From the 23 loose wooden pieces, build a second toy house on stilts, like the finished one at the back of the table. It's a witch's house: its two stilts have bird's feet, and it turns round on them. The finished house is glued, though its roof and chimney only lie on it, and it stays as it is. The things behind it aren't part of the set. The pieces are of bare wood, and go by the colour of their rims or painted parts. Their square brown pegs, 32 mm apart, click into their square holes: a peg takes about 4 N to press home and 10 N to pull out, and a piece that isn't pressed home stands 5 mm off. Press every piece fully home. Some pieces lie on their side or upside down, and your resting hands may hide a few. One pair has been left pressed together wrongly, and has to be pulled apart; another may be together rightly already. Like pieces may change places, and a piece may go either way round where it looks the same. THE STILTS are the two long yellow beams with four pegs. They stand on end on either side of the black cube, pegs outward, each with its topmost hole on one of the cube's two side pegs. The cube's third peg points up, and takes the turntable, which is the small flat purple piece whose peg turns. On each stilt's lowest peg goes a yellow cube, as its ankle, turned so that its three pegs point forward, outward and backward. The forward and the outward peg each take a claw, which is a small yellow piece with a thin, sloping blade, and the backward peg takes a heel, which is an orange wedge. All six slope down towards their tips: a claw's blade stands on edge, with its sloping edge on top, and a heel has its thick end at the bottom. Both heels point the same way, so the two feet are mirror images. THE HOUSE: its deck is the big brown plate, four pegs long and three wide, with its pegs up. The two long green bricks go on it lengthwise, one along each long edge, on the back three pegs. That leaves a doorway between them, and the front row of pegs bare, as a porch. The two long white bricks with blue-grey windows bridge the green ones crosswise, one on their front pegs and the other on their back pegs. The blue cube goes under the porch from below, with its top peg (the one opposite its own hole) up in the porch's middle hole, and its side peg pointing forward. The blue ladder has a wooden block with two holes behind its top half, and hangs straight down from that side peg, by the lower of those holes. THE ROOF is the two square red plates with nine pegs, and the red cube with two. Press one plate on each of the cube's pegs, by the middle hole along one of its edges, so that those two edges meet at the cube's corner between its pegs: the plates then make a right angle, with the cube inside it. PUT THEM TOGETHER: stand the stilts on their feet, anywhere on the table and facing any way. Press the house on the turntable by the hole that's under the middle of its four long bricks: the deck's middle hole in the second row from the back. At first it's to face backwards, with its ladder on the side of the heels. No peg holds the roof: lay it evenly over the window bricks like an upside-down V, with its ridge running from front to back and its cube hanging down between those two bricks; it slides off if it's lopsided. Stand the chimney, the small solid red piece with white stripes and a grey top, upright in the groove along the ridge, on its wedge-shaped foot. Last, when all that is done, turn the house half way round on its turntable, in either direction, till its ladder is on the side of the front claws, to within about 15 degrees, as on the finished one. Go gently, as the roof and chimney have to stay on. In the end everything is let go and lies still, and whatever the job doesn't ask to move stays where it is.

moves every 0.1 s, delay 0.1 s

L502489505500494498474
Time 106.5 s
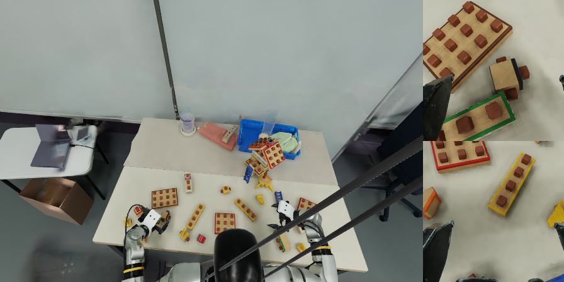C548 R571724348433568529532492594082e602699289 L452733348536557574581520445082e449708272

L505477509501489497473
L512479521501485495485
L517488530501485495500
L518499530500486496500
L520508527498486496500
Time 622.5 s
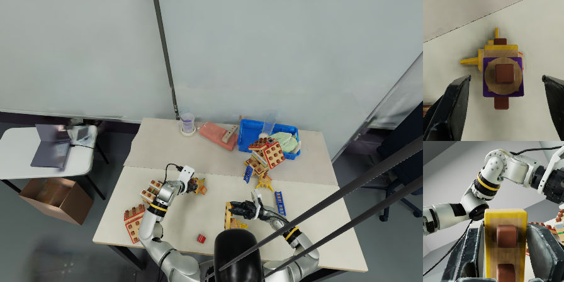C548 R523693343404471500486547587031e594703306 L485716382535572560586499450054e454688318

L498498501
hold
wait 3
L502507505
L504513509501499499500
L505518512
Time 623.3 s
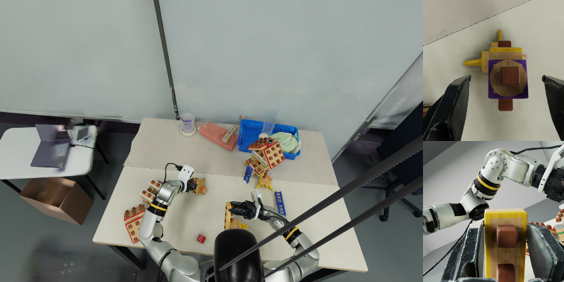C548 R523693343404471500486547587031e594703306 L484716383534571561587500451054e454688318

L506518510
L505516508
L504511504
L504509503
L505508503
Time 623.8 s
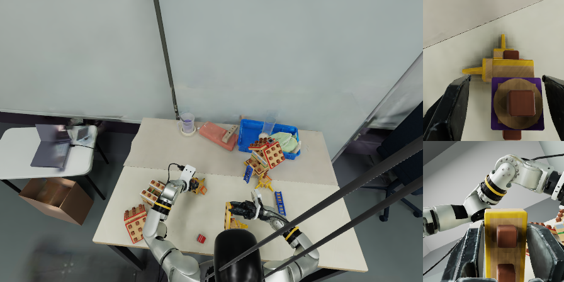C548 R523693343404471500486547587031e594703306 L485721387534571562588500452055e457691320

L506509504
L505507503
L505506503
L505507504
L506506503
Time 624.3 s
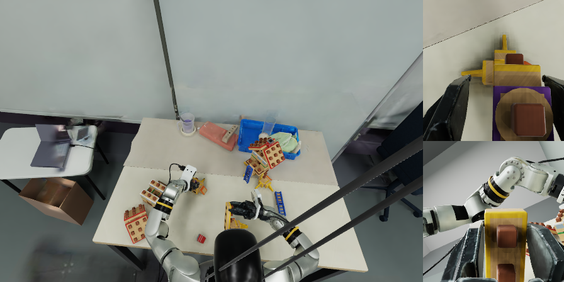C548 R523693343404471500486547587031e594703306 L486724388534571562588500452055e458691321

L504504501
L504502500500502500460
L504501499500502499460
L504502499500501500460
L503502499500501500469
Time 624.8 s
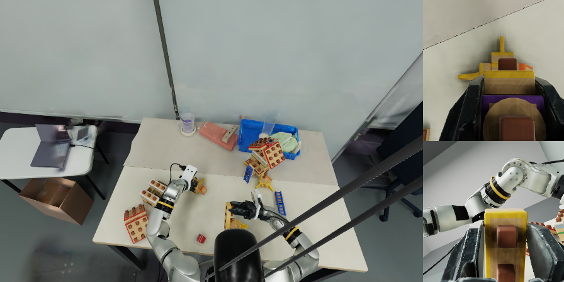C548 R523693343404471500486547587031e594703306 L487725389535571562587499451031e459692321

L503501499500501500469
L503501499500501499469
L502501499
L502501499
hold
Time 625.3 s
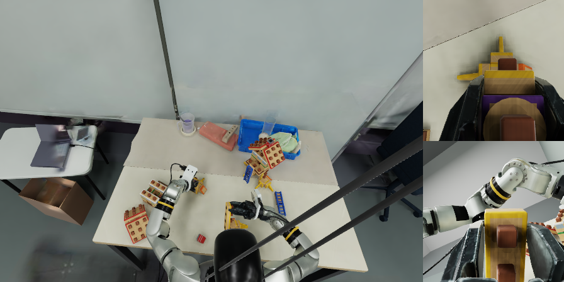C548 R523693343404471500486547587031e594703306 L487725389535570562587500451031e459691321

hold
hold
Le495486500
Le492473499
hold
L501505499
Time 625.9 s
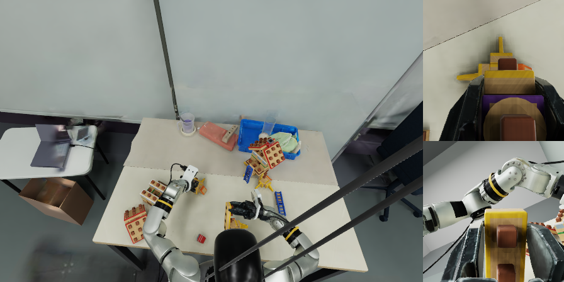C548 R523693343404471500486547587031e594703306 L488725389536570562586500450031e458688321

L497501501
L494500501
L493500501
L494499501
L494499501
L494500501
R503502501507503497490 L496487501
R506504502514505494490 L498475501501499500490
R507505502519508492490 L503473498506503494490
